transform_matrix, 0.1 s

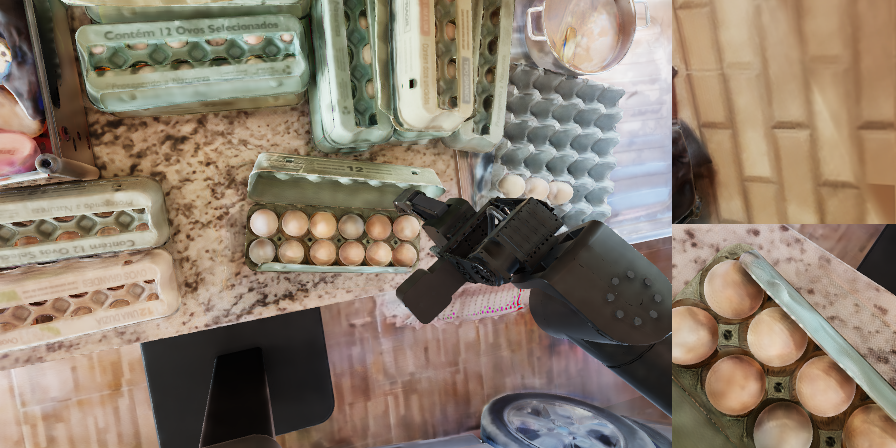R 232 -359 71, 0 0 -100, 83 56 0, 80. L 488 322 287, 92 -30 -25, -31 -95 -1, 95. Camera 307 -89 694, -7 -22 -97, -14 -96 23
right matrix: -0.561 0.828 -0.001 0.232 0.828 0.561 0.000 -0.359 0.001 -0.001 -1.000 0.071; gripper: 0.080
left matrix: 0.239 -0.309 0.921 0.488 -0.090 -0.951 -0.295 0.322 0.967 -0.013 -0.255 0.287; gripper: 0.095

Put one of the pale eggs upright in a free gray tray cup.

right matrix: -0.562 0.827 -0.001 0.231 0.827 0.562 0.001 -0.360 0.002 -0.001 -1.000 0.066; gripper: 0.063
